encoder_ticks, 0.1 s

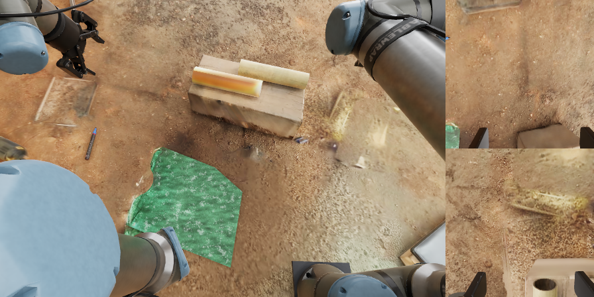R joints -81 -95 -98 -59 80 112, 611 -364 348, 29 -14 -95, -92 24 -31, 87. L joints -61 -90 -104 -61 75 -49, 572 365 347, 36 -8 -93, 90 -22 36, 87. Camera 82 -8 834, 42 3 -91, 3 -100 -2
1123,965,928,1371,2959,3324,87,1355,1025,860,1353,2907,1493,87

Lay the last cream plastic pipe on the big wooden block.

done
